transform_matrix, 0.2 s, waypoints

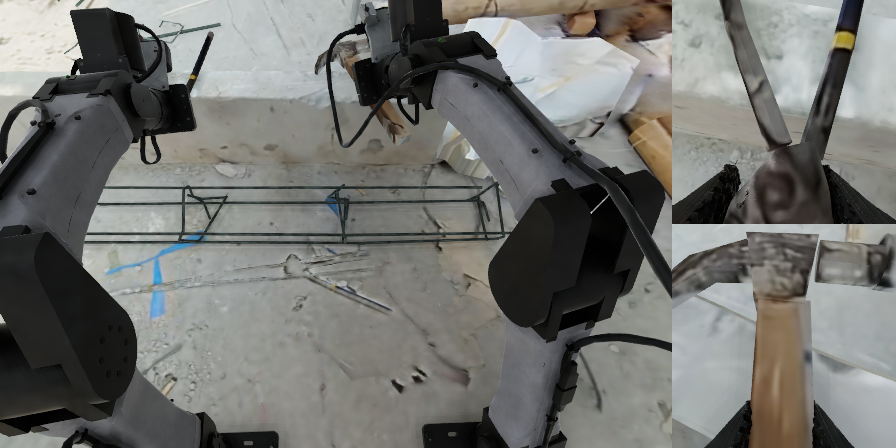R 572 -46 214, 68 27 -68, 37 -93 0, 26. L 515 285 200, 68 9 -73, 14 -99 0, 42. Camera 68 35 641, 46 -4 -89, -4 -100 2
right matrix: 0.631 0.368 0.683 0.572 0.248 -0.930 0.273 -0.046 0.735 -0.003 -0.678 0.214; gripper: 0.026
left matrix: 0.719 0.136 0.681 0.515 0.097 -0.991 0.095 0.285 0.688 -0.002 -0.726 0.200; gripper: 0.042

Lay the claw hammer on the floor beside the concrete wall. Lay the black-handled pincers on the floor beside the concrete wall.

right matrix: 0.564 0.372 0.738 0.576 0.235 -0.928 0.289 -0.044 0.792 0.010 -0.610 0.244; gripper: 0.000
left matrix: 0.650 0.135 0.748 0.525 0.090 -0.991 0.101 0.286 0.755 0.001 -0.656 0.228; gripper: 0.000
